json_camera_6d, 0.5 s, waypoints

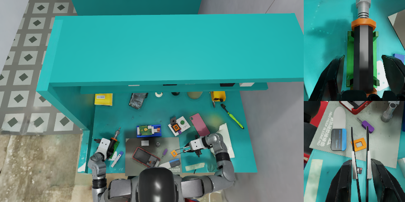R 191 257 1080, -68 43 59, -29 -90 33, 22. L -239 257 1110, 20 -19 96, 92 37 -12, 47. Camera 1188, 1 -39 -92
{"right": {"position": [0.191, 0.257, 1.080], "rotation": [-0.670, -0.053, -0.740, -0.291, -0.899, 0.327], "gripper": 0.022}, "left": {"position": [-0.239, 0.257, 1.110], "rotation": [0.335, -0.908, -0.250, 0.920, 0.373, -0.123], "gripper": 0.047}}

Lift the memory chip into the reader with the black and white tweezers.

{"right": {"position": [0.193, 0.236, 1.085], "rotation": [-0.485, 0.400, -0.778, -0.787, -0.588, 0.188], "gripper": 0.021}, "left": {"position": [-0.238, 0.252, 1.096], "rotation": [0.328, -0.910, -0.251, 0.921, 0.367, -0.127], "gripper": 0.048}}
